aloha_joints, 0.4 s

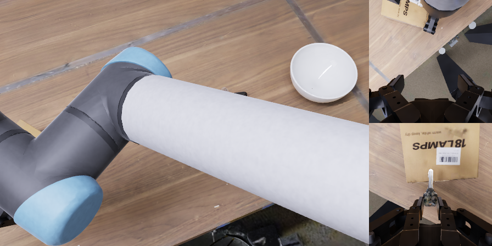R joints -150 -74 103 -119 -90 2, 412 147 149, -1 -1 -100, 48 -88 1, 22. L joints -204 -116 117 -89 -91 17, 323 251 305, -4 0 -100, -66 -75 2, 85. Camera 149 15 802, 41 -18 -89, -40 -92 0
[-3.564, -2.027, 2.044, -1.552, -1.580, 0.299, 1.00, -2.610, -1.292, 1.805, -2.074, -1.574, 0.030, 0.26]

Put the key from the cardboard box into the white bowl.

[-3.564, -2.027, 2.044, -1.552, -1.580, 0.299, 1.00, -2.623, -1.296, 1.805, -2.074, -1.574, 0.018, 0.00]
